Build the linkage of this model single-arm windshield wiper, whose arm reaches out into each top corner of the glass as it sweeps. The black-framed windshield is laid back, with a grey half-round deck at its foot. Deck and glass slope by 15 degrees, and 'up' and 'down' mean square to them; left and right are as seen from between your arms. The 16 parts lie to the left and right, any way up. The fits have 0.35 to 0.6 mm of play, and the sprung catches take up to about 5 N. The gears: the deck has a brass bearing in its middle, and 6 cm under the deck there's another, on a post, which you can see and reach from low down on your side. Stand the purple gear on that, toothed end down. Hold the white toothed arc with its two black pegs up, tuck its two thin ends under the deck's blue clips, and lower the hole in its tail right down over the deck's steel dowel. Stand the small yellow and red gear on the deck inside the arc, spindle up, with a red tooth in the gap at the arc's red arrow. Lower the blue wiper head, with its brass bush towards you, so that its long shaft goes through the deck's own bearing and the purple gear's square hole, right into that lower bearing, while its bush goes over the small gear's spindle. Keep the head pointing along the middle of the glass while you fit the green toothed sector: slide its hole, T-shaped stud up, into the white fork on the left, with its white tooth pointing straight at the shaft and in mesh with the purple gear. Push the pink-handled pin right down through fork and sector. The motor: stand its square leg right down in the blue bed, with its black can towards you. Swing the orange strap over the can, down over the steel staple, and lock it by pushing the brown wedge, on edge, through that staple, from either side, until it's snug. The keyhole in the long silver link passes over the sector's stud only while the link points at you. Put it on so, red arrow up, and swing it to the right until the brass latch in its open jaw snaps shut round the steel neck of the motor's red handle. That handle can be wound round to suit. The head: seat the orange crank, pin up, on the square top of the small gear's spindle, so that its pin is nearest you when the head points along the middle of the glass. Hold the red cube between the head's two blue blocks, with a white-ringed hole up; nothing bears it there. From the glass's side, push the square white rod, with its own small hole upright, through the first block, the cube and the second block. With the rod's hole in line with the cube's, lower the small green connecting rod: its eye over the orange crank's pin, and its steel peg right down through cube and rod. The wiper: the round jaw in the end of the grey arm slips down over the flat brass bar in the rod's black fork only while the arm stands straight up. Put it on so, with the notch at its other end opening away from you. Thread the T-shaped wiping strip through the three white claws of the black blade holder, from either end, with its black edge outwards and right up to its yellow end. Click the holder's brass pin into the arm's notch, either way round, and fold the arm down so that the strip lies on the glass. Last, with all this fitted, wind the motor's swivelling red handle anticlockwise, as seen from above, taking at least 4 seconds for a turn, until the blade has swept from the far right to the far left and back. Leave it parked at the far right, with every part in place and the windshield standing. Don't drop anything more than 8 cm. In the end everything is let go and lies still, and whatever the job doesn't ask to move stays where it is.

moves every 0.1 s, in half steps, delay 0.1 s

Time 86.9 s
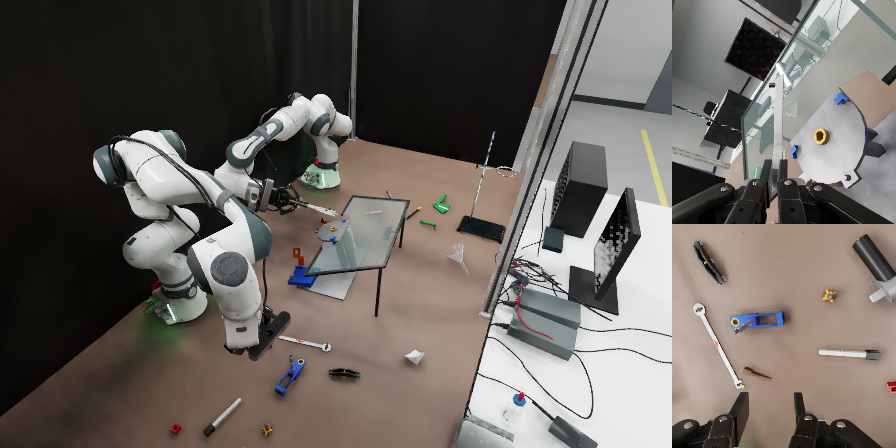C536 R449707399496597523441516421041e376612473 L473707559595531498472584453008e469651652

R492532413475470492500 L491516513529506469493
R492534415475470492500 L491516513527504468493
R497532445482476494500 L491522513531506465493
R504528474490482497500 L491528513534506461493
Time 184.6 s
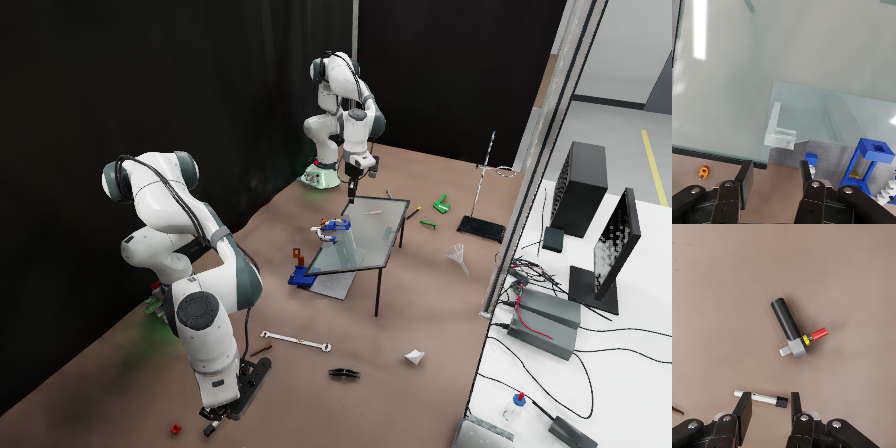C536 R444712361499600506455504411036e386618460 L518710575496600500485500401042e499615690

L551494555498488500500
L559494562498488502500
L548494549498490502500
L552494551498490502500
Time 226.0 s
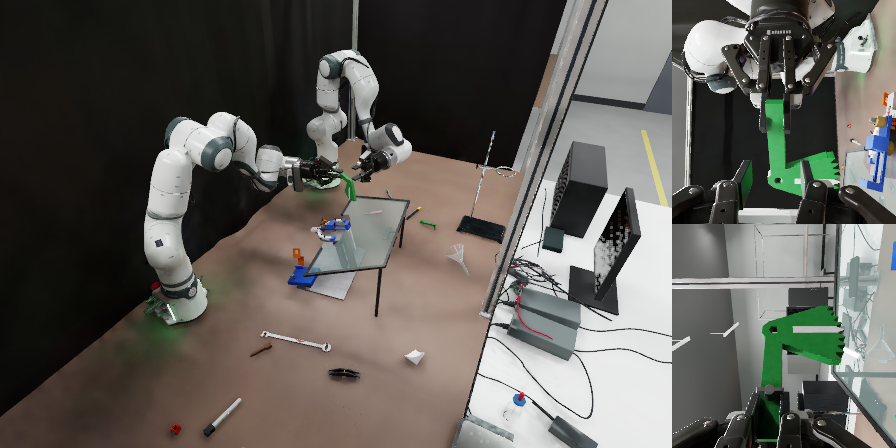C536 R507686587596497471503600500019e398622517 L518687587431498428500600496044e506611704

hold
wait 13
R482506504516498497490 L507506509495510491500
R465510507533498495490 L514510521488522481500
R449514509545500492490 L523512530480532474500
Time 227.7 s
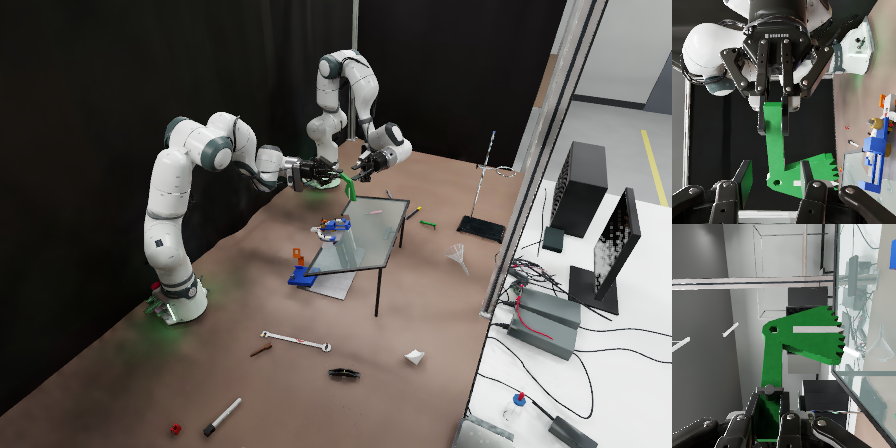C536 R507687587596497471504600503019e397622517 L518688588429500430503600497044e507611704

R437518508553502493490 L531512531475538472500
R431520504557504495490 L536516527471540471500
R430518500557506495490 L534520523470542473500
R430518498557506493490 L532522521470542473500
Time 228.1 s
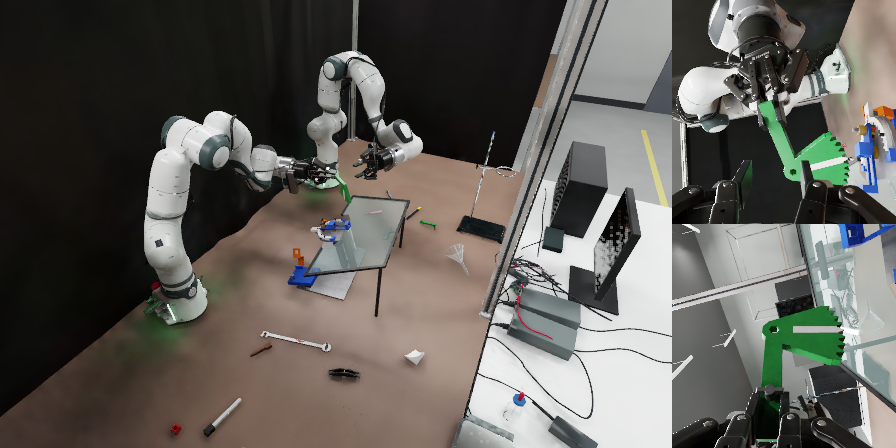C536 R500689590597500474508596528019e395621517 L521689595418507443517597486044e511613703

R432518498557508493490 L530522521470542473500
R434520496559508493490 L530520523470542473500
R438522496559510493490 L530518525470544473500
R440524496557510493490 L532516527470544473500
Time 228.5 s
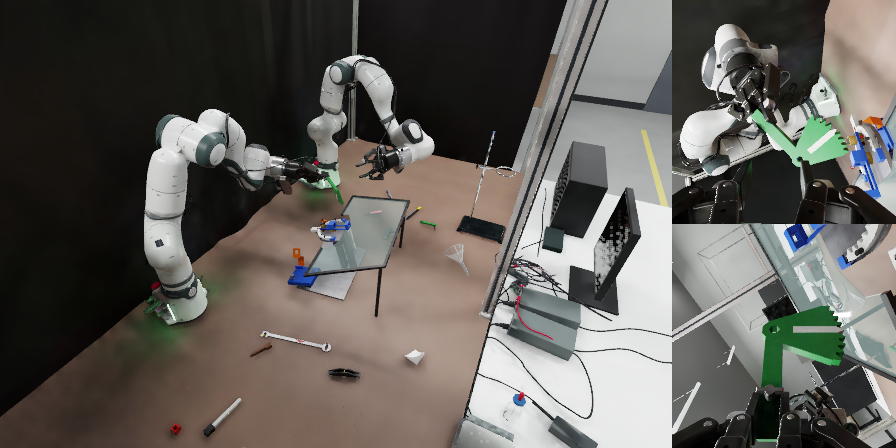C536 R492692591597504475511584553019e392620517 L524692601410515459528591471044e518616698

R442524497557512493490 L532516527470544473500
R444526497557512493490 L532516527470544473500
R446526497557512493490 L529516529470544473500
R448528497557514493490 L528516527470544473500
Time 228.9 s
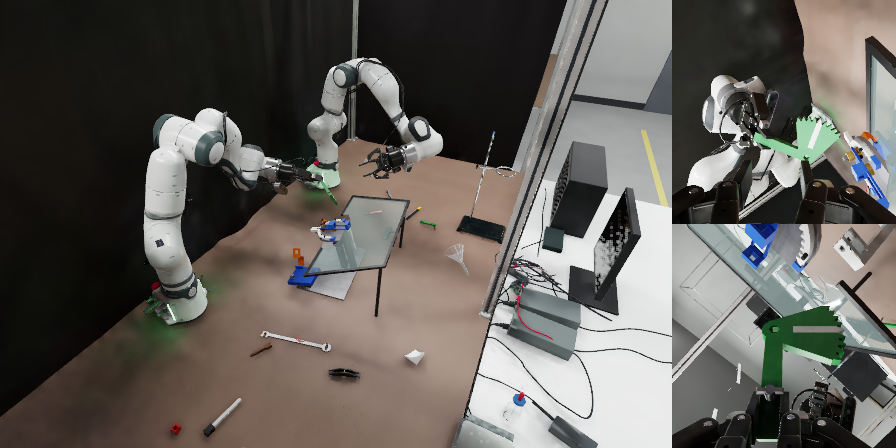C536 R485696592597508475514565574019e391619517 L529694607407526476535582454044e521619696

R450528495557514495490 L526516526470544473500
R452530496557514495490 L524516524472546473500
R452532498557516495490 L522518524472546473500
R454534498557516495490 L520518522472546473500
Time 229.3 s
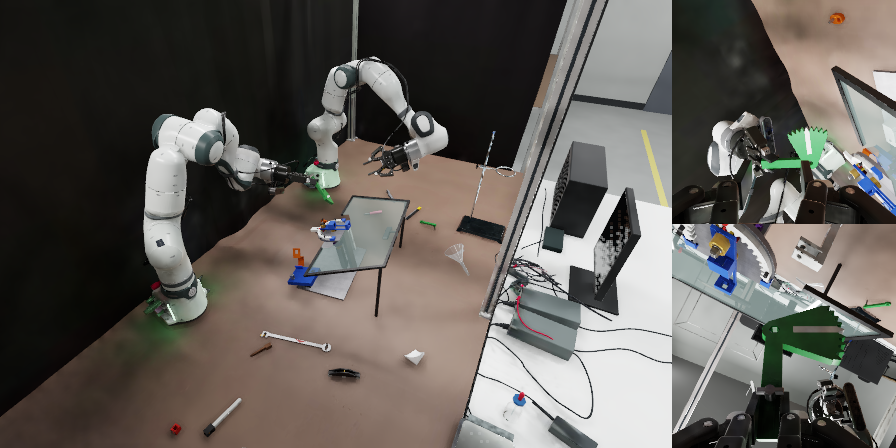C536 R480700593596511475518542589019e390619518 L533697614409540491537569438044e522619695

R456536500557516495490 L520518522472546475500
R458540500557516495490 L520516524472546475500
R460544500557518495490 L520516526472546473500
R462548502557518495490 L520514528473546471500
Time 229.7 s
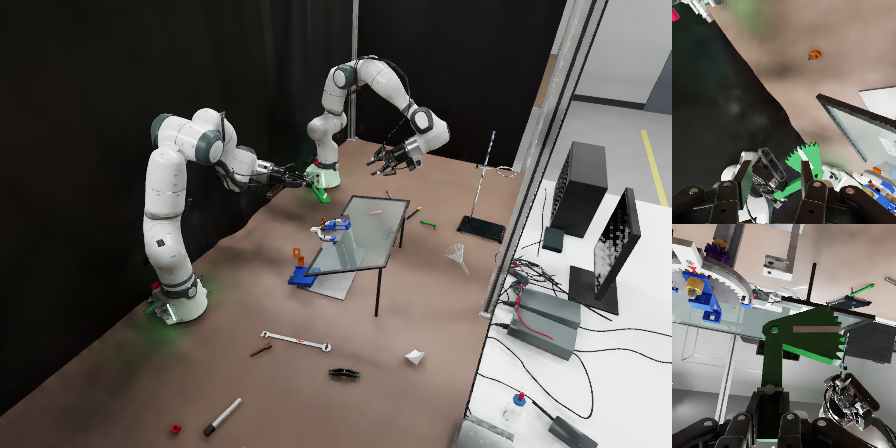C536 R476704593596515475523514596019e389619518 L538700619415553504532556424044e521619694

R463550505557518495490 L518512528473546469500
R465552505556520497490 L516510528471544469500
R466554503556520497490 L513510529471544469500
R468552503556522497490 L509512533471544469500
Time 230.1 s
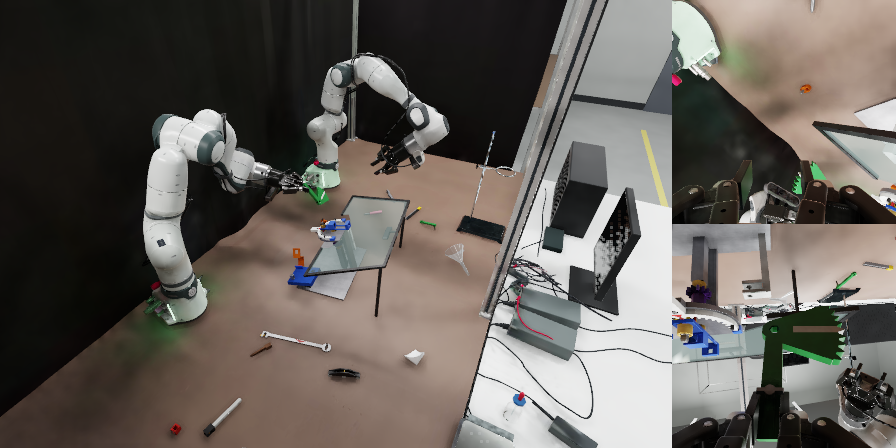C536 R472709594595518475528486595019e390620519 L543702624427567514522543412044e518617695

R468552503556522497490 L506516539473546469500
R470554503556522497490 L504516541473546469500
R469554505556522497490 L502516540473546469500
R471554505555522497490 L502518540473546469500
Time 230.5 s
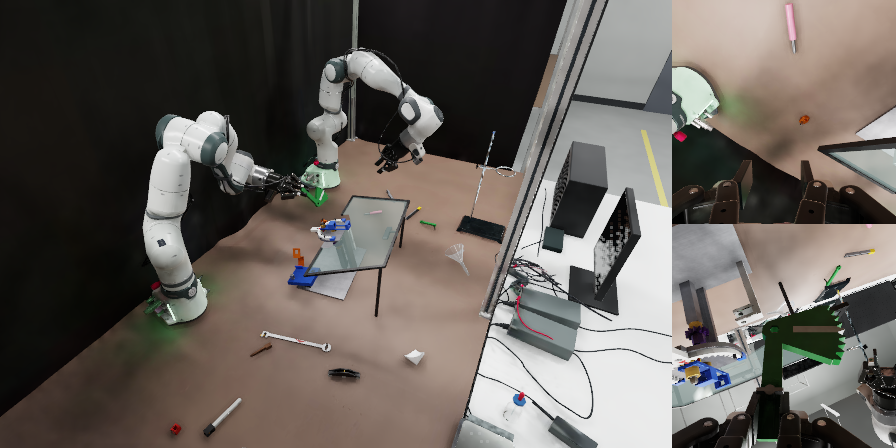C536 R470714594594522475532459586019e392621521 L548704629442580519509529405044e512614700

R471554505555522497490 L504518543473546469500
R476542504540520500490 L495514532480534478500
R476540504536520499490 L495512530482532480500
R478538504534518499490 L495512528484530482500
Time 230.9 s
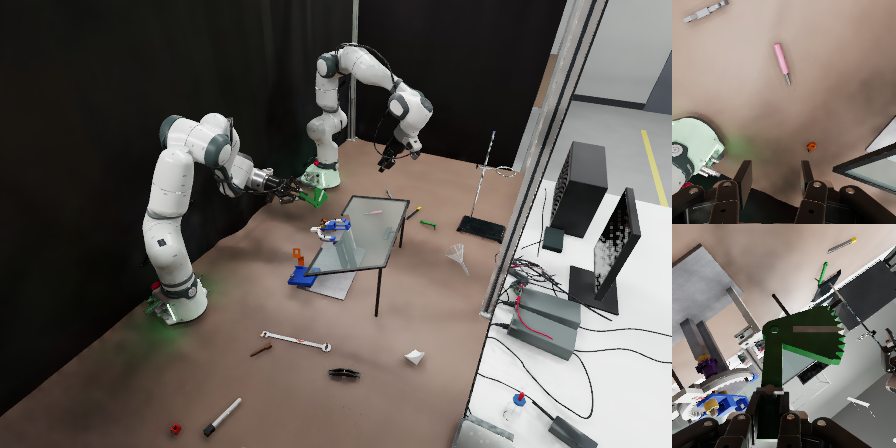C536 R468720594594525475535439571019e394623522 L551706634458589518495518402044e503610706

R480538504534518499490 L498514524484530482500
R482532504526516502490 L492510517487524487500
R482530502522516502490 L493508515489522487500
R484528505522516502490 L493508513489522487500
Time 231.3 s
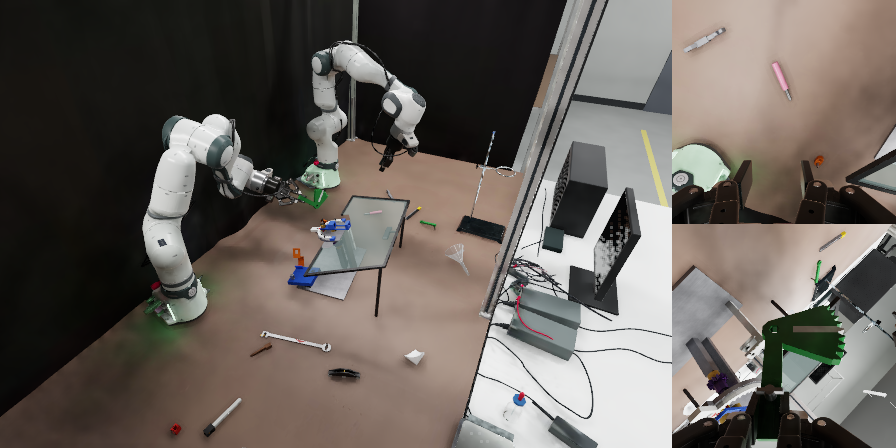C536 R467723594593526475536429561019e395624523 L553707638467593516487513402044e497609711

R482530504524516502490 L495508514489524487500
R482532504526516502490 L495508516489524487500
R482532504524516502490 L495508516489524487500
R484528505518514504490 L491506511491518491500
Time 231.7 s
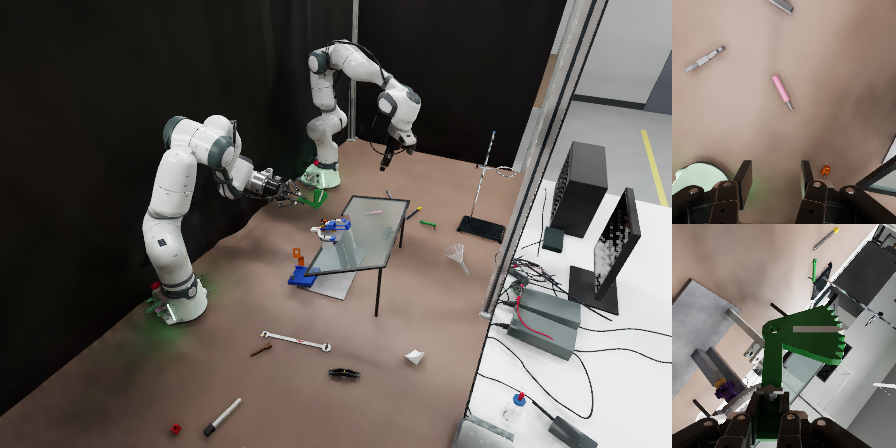C536 R467724594593527475537423552019e396624523 L554708640474596515480509403044e494608714

R486524505512512505490 L487504507495514493500
R486520505508512505490 L488502503496512498500
R486518505508512505490 L488502501498510498500
R486518505506510505490 L490502499498510498500
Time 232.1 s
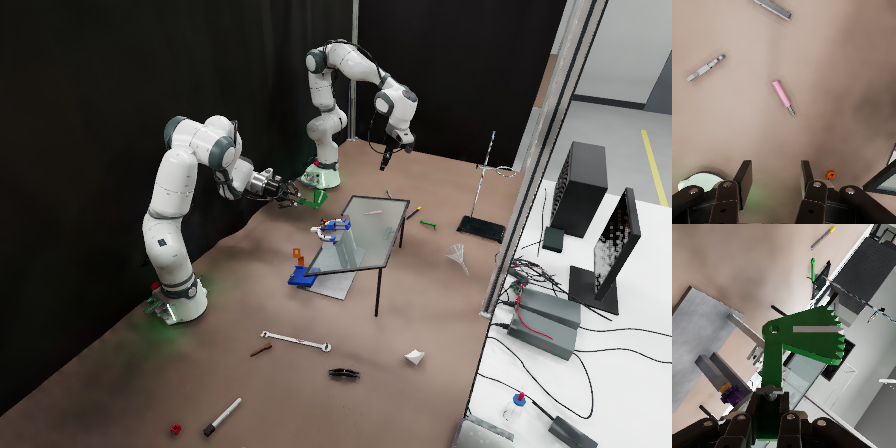C536 R467725594593528475537421548019e396625524 L554709641477597513477508403044e491608716

R486518505506510505490 L490502497498508498500
R489514505504508504490 L490502497498506500500
R494508503502508502490 L492500499
L496498502
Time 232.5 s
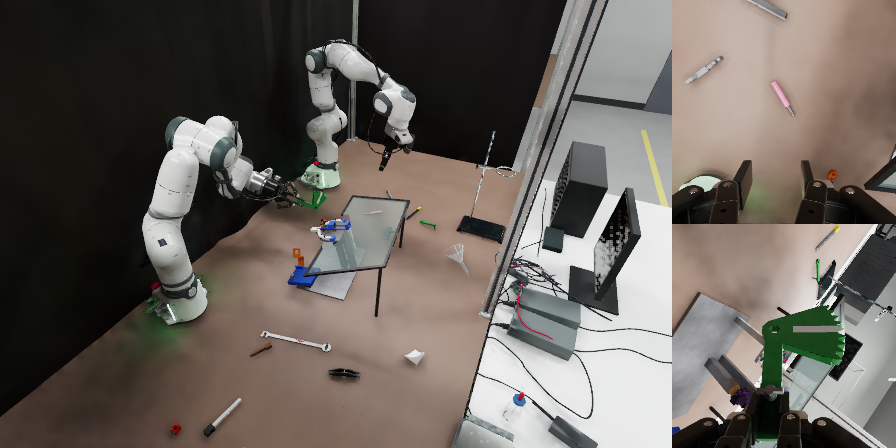C536 R465727595591531473540421545019e397625525 L553709641478597513474508404044e490608717

hold
hold
R502498496
R500496498
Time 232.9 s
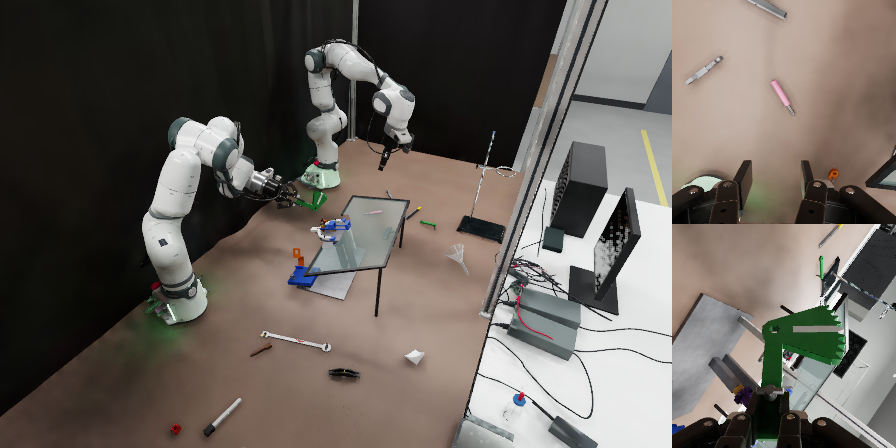C536 R465728595590531471542421544019e398627526 L553709641479597513473507404044e490608717

R500496498
R498496500
R498496500
R498496500
R500496498
R500496498
R500496498
R500496498
R500496498
R500496498
R500496498
R500496498
R498508498514504497490 L507506509493512491500
R496520500531510493490 L514510519486524481500
R494532499543514492490 L521514532480534472500
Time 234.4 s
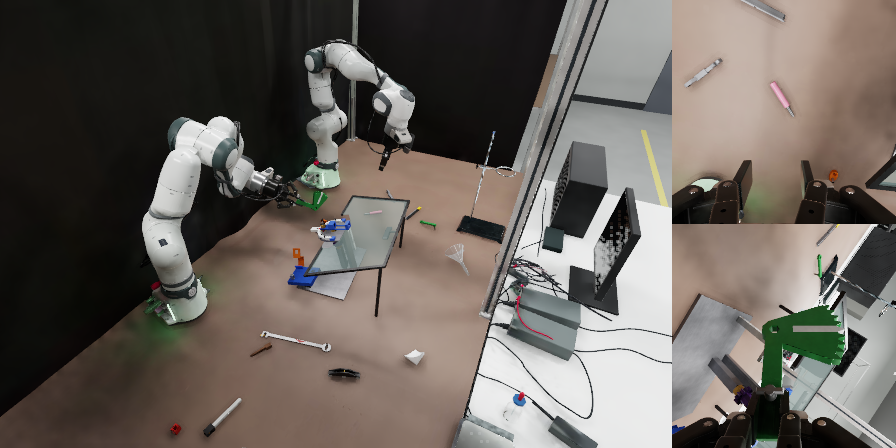C536 R465728595590531471541418541019e398627526 L554709641480597512471506404044e489608718

R494542499547516492490 L522510548479538466500
R494550501549516494490 L514502547486528473500
R496556504549518494490 L504494539492516481500
R495558506549518494490 L500492526497508488500
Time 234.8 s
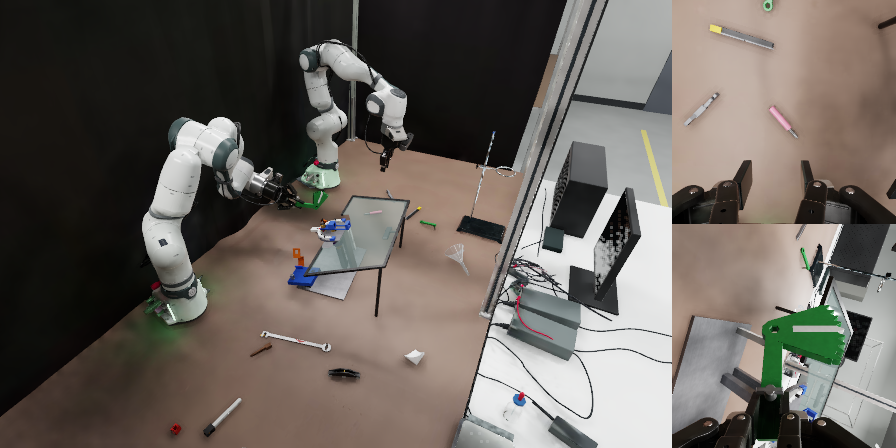C536 R464730595590532471538409516019e398627526 L557712644492600504457500410044e482608724

R495558508549518494490 L503494514501506492500
R497558510551518495490 L505496509503504494500
R499554512551520495490 L507498507503504494500
R501552512549520494490 L506498505
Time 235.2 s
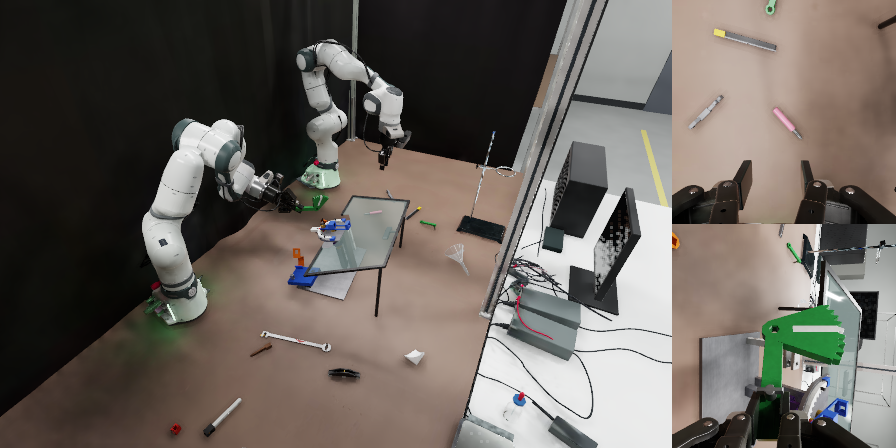C536 R464736594589535471533406489019e400629527 L557711646495600503456501410044e479609727

R501552514549520494490 L502498504
R503552514549520494490
R503550516551520495490 L498496502
R505550516549522492490 L498496500
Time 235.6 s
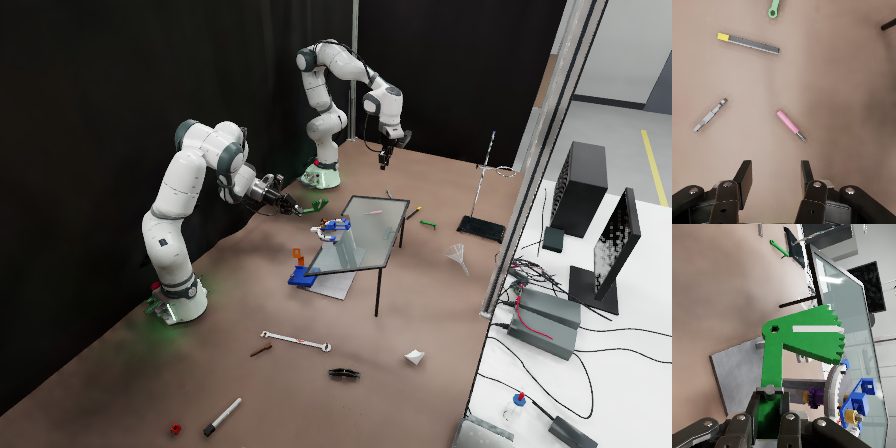C536 R463740593588538471526411462019e401630528 L558711646497600504455502411044e479609727

R505548516549522492490
R506548517549522492490
R506548517549522494490
R507546515549522492490
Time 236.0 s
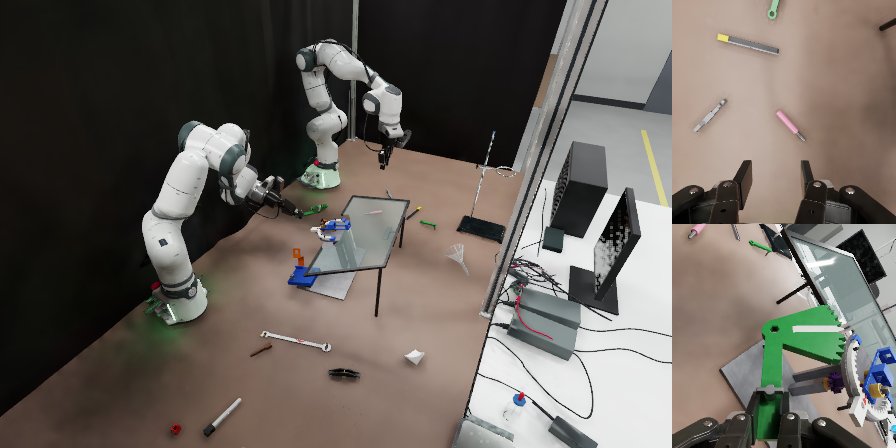C536 R463744593586540470515423438019e403632528 L557711646497600504454502411044e479609727

R507544515549522492490
R507542515549522492490
R509540515549522492490
R509538515547524492490
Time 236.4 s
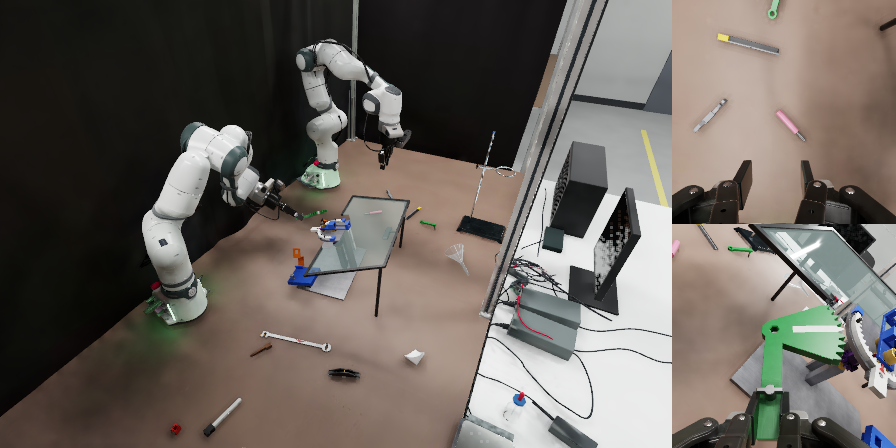C536 R464747593585543470502440420019e404633529 L557711646497600504455502411044e479609727

R509536513547524492490
R509536513547524492490
R509536511547524494490
R509536509547524494490
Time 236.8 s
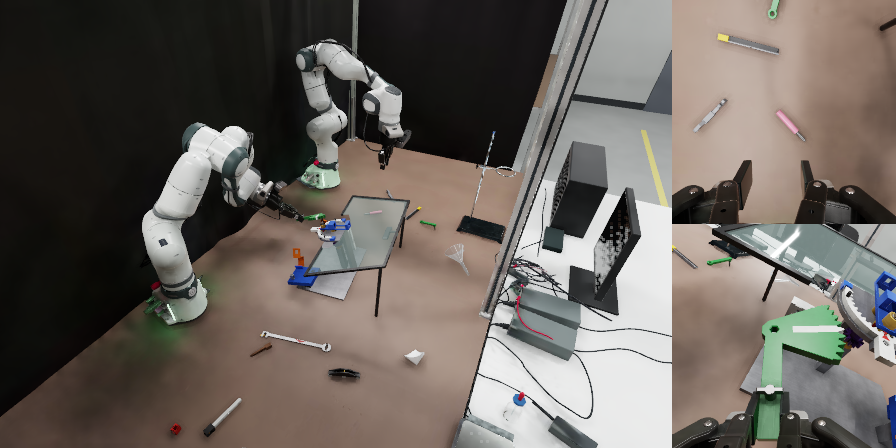C536 R464749593585544470487462408019e405634529 L557711646497600504455502411044e479609727

R509536509549526494490
R512536505549526494490
R514536505547526494490
R533536495536520497490
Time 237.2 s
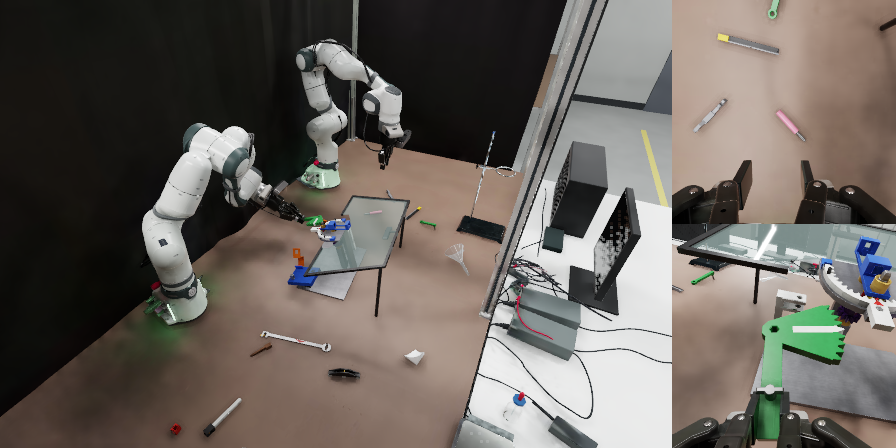C536 R465750593584546471474487404019e406634529 L557711646497600504455502411044e479609727

R549534486528516499490
R564534480516508501490
R568530480510504503490
R564526486506498503490
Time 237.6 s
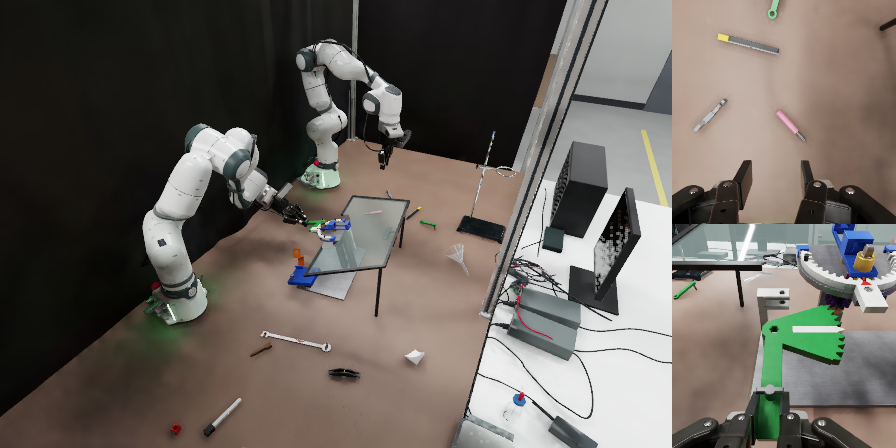C536 R471752589582548469464500407019e408634527 L557711646497600504455502411044e479609727

R545522496504496502490
R536520501502494502490
R530518505502494502490
R532518505502492500490
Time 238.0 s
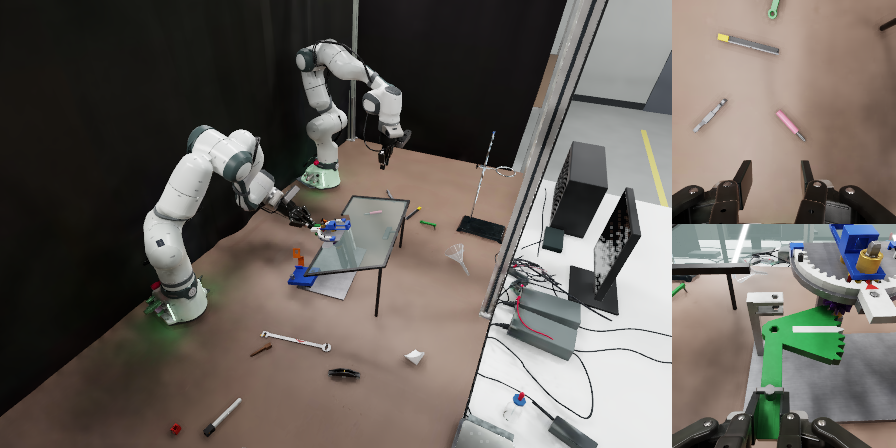C536 R477753586581549468463501407019e410634525 L557711646497600504455502411044e479609727

R532516505502492500490
R532516503500494502490
R530516503500494502490
R530516505500494502490
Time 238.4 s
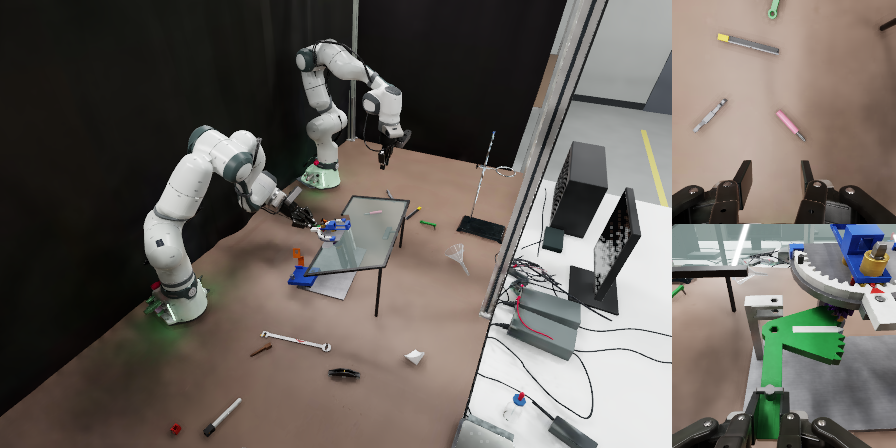C536 R480753585581549468463501407019e410634524 L557711646497600504455502411044e479609727

R528516507500492502490
R523516508500492502490
R517516510500492502490
R515516511500492502490
